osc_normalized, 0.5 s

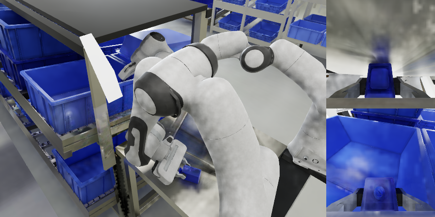R 804 100 221, 51 30 -81, 36 -93 -12, 47. L 287 207 35, -79 -36 -50, 42 -91 0, 41. Camera -106 695 843, 58 -54 -61, -68 -73 0

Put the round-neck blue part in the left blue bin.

[-0.001, 0.001, -0.004, -0.007, -0.002, 0.005, -0.70, 0.000, 0.000, 0.000, 0.000, 0.000, 0.000, 1.00]
